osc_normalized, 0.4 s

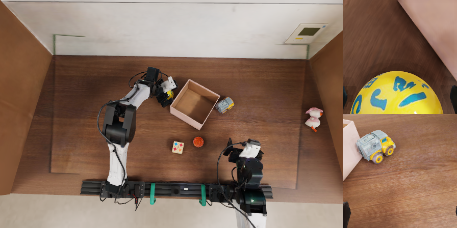R 210 -277 133, 87 -16 -46, -19 -98 -3, 100. L 492 53 24, 23 -53 -82, -90 -43 2, 99. Camera 66 16 903, 33 2 -94, 3 -100 -1

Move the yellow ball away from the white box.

[0.000, 0.000, 0.000, 0.000, 0.000, 0.000, -1.00, 0.003, -0.002, -0.006, 0.008, 0.002, 0.004, -0.18]
